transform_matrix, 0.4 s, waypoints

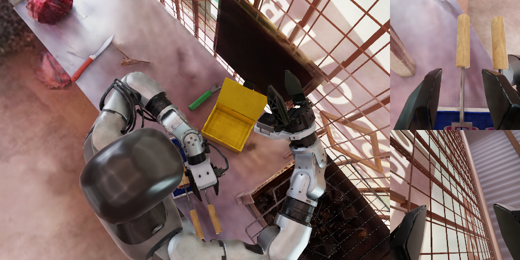R 351 -9 377, 12 86 49, -88 -14 46, 64. L 129 -81 90, -29 -79 -54, -94 34 1, 39. Camera 89 -77 867, 16 20 -97, 78 -63 0
right matrix: -0.466 -0.876 0.124 0.351 0.486 -0.136 0.863 -0.009 -0.740 0.462 0.489 0.377; gripper: 0.064
left matrix: -0.177 -0.940 -0.292 0.129 -0.512 0.341 -0.788 -0.081 0.840 0.010 -0.542 0.090; gripper: 0.039

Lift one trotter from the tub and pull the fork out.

right matrix: -0.459 -0.882 0.107 0.347 0.481 -0.145 0.865 -0.005 -0.747 0.448 0.491 0.383; gripper: 0.065
left matrix: -0.216 -0.936 -0.279 0.117 -0.559 0.352 -0.751 -0.104 0.801 -0.006 -0.599 0.072
